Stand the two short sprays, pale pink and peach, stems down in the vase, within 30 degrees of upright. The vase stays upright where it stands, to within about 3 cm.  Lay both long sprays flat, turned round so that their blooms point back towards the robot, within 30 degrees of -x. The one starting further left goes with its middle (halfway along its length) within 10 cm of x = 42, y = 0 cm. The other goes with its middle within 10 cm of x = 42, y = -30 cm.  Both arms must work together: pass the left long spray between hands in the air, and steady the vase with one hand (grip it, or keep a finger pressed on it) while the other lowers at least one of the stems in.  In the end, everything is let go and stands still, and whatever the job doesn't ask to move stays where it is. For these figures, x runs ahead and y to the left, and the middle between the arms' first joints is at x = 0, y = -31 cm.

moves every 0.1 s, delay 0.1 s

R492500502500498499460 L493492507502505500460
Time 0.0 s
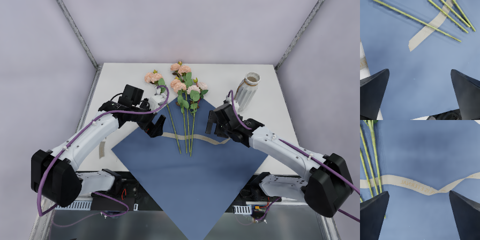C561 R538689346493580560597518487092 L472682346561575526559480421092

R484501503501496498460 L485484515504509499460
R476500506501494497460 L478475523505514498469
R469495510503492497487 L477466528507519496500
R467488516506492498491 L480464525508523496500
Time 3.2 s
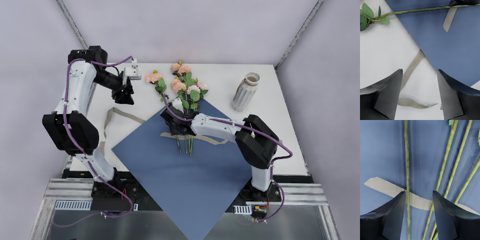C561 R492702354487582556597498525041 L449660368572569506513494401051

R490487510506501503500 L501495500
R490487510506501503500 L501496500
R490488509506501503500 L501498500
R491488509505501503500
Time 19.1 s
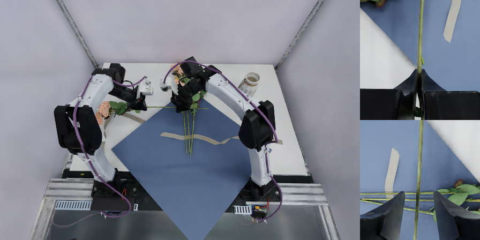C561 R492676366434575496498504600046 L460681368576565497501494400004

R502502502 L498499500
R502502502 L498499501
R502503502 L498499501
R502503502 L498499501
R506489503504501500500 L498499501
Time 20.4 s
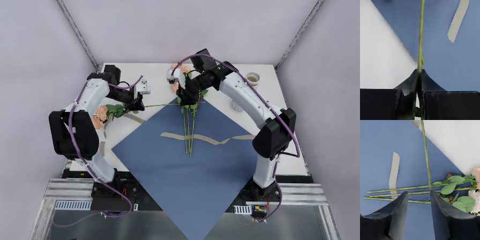C561 R497662364429570508508497600034 L456682369576565508516494401004

R509514516494532497500 L474514522500469502497
R508508517495533498500 L474514524500468502497
R508506518496533498500 L473514525500468502497
R507507517496533498500 L472514525501467502497
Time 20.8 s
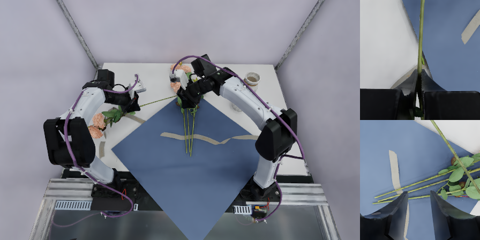C561 R499667365435574518533507594034 L450685372571565527541493409004

R507510515495533498500 L471513526501467502497
R507511514495533498500 L470512525501466502497
R507511514495533498500 L470511527502466502497
R508510514495533498500 L469511526502466501497
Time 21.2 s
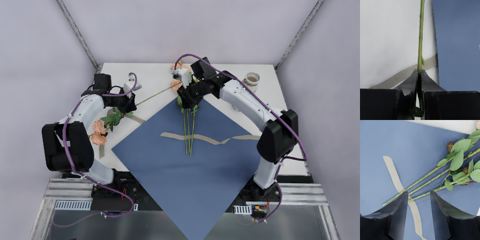C561 R501670367442577528557513581034 L444689376560567544564492423004

R508509514495533498500 L468511525502465501497
R508510514495533498500 L468510525503465501497
R508511513495533497500 L467509525503465502497
R509514513495533497500 L467508525504465502497
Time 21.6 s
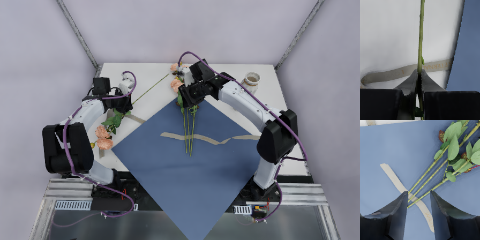C561 R502672369451580535576518563034 L437693380545568557582492444004

R509517512494533496500 L466508525504464502497
R511519511493533495500 L466511524504464502497
R512522511492533495500 L469524522503467502497
R512524511491533494500 L472537520503471502497
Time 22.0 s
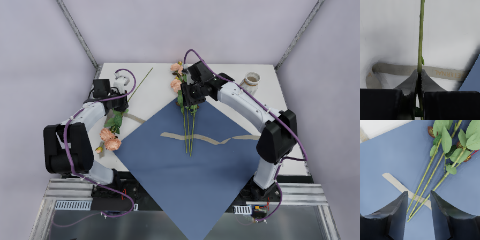C561 R504673370461582541589522540034 L429694385526568568595494469004

R512525512491533493500 L479550515502479501497
R513524513492533493500 L486554511502485501497
R518529514491531491500 L491535512504490501497
R523535514490529489500 L492516514506493502497
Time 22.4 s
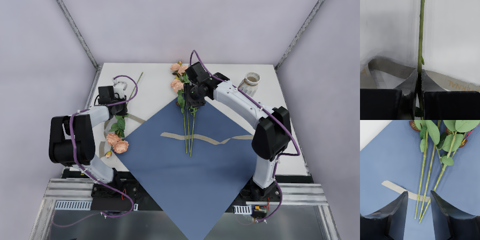C561 R506678372473587541596523514034 L425708385515571569599494485004

R521531514492523490500 L494502515507494502497
R522531513493516489500 L495502511505495502497
R524527514495512489500 L495505508503495501497
R523524516497509490500 L495506506502495501497
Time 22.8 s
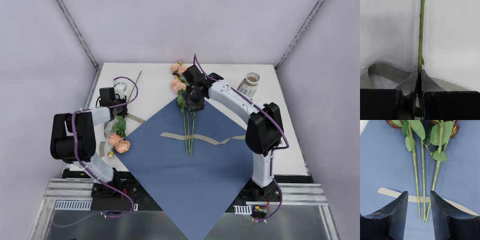C561 R508686373484593534598519496034 L424709387513568572599495486004

R522523515497507490500 L496506506502495501497
R520522513498505490500 L496507506502495501497
R518519512498505490500 L496507506502496501497
R516518511499504491500 L496507506502496501497
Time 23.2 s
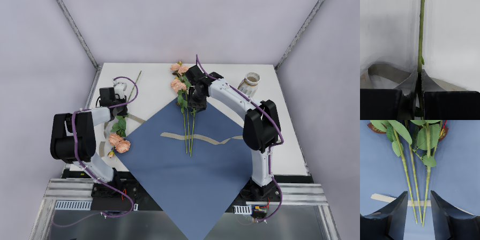C561 R512691375488595530598515492034 L424709388513568572599495487004

R516517511499503491500 L496507505502496502497
R516517511499503491500 L496507505501496502497
R517518511499503491500 L496507505501496502497
R515515511499503491500 L496507505501496501497
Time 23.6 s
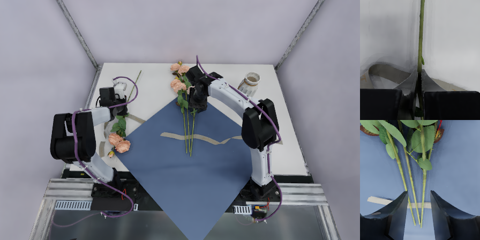C561 R513693375489595528599514491034 L424709388513568572599495487004

R514512510500502492500 L495507505501496501497
R512510509501502492500 L495507505501496501497
R512509508501502492500 L496507505501496501497
R512509508501502492500 L496507505501496501497
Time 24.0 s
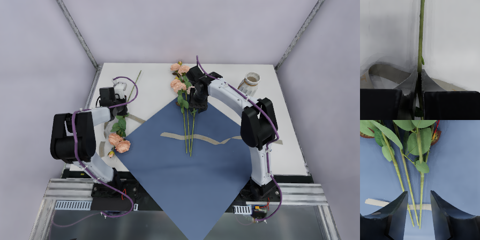C561 R514694376490596527599513490034 L424709388513568572599495487004

R512509508501502492500 L496507505501496501497
R511509508501503493500 L496507505501496501497
R511509509501503493500 L496507505501496501497
R511509509501503493500 L496507504501496501497
R511509509501503493500 L497505503501497501497
R511509509501503493500 L498502502
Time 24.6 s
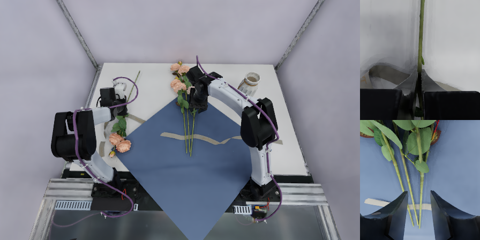C561 R514694376491596527599512491034 L423710389511568573599496489004

R511509509501503493500
R511509508501502493500
R510506505501502494500 L500502499
R507502503501501496500 L500502499
